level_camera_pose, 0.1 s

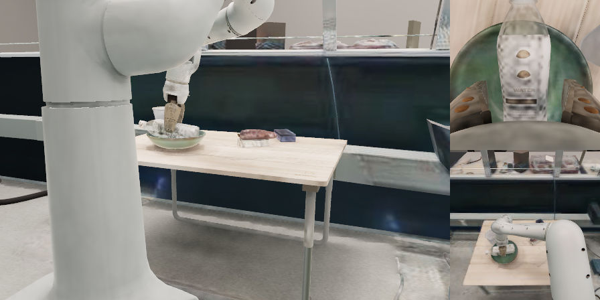R -185 199 1277, -19 98 4, 12 -2 99, 105. Camera 268, 0 21 98, 100 0 0
R454550569481598504512498599105

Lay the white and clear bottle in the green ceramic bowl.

R455547569481598504512498599105
